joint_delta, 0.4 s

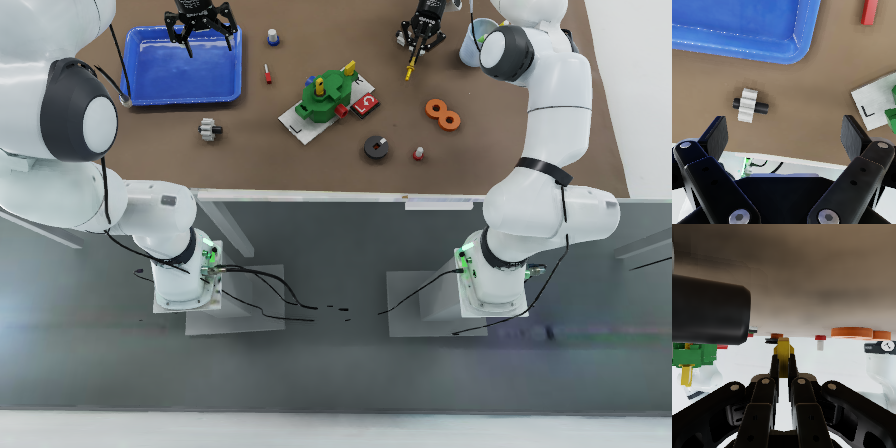R joints -4 67 23 -46 16 55 36, 516 -206 52, -86 30 -40, -31 -95 -5, 10. L joints -6 -14 -9 -127 -8 101 -21, 406 307 190, -25 -6 -97, 22 -98 1, 89. Camera -281 14 1001, 31 -1 -95, 1 -100 1

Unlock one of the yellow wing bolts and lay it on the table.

R526534482544485487514490 L500500500500500500500499
